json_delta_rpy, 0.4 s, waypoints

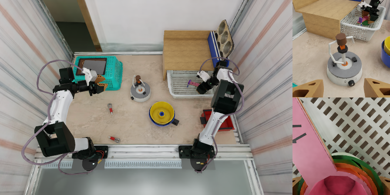R 415 -399 39, 23 23 -95, 67 -74 -2, 66. L 321 207 246, 41 -87 -29, -90 -43 1, 38. Camera -168 -28 960, 48 1 -88, 0 -100 -1

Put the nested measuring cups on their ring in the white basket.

{"right": {"position": {"x": -1.4, "y": 0.2, "z": -8.4}, "rotation": {"roll": -0.4, "pitch": -0.1, "yaw": -0.5}, "grip": 0.65}, "left": {"position": {"x": 0.0, "y": -0.4, "z": -0.1}, "rotation": {"roll": 0.1, "pitch": -0.2, "yaw": 0.0}}}
